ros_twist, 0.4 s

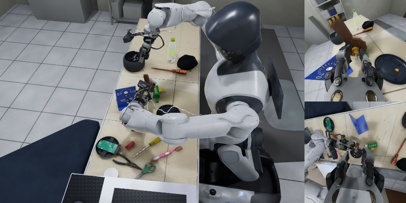R 485 -107 349, 31 20 -93, -4 -97 -23, 40. L 445 -49 180, -18 -97 -14, -94 21 -26, 24. Camera 291 835 1122, 9 -64 -76, -99 -15 1

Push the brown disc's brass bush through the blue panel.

right_twist: {linear: {x: -0.046, y: 0.023, z: -0.063}, angular: {x: -0.02, y: 0.30, z: -0.11}}
right_gripper: {position: 0.040}
left_twist: {linear: {x: 0.000, y: 0.000, z: 0.000}, angular: {x: 0.00, y: 0.00, z: 0.00}}
left_gripper: {position: 0.000}
